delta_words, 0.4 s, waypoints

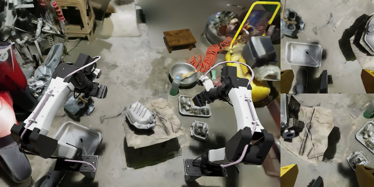R 313 734 480, -42 84 34, 77 14 62, 74. L -214 685 475, 10 94 33, 97 -1 -25, 87. Camera 985, 1 83 56, 100 -2 0

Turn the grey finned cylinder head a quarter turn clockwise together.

R left 58 down 50 away 12 tipaway 3 ccw 26 tipleft 8 close 9 L right 71 down 32 away 1 tipnear 4 cw 4 tipleft 1 close 8
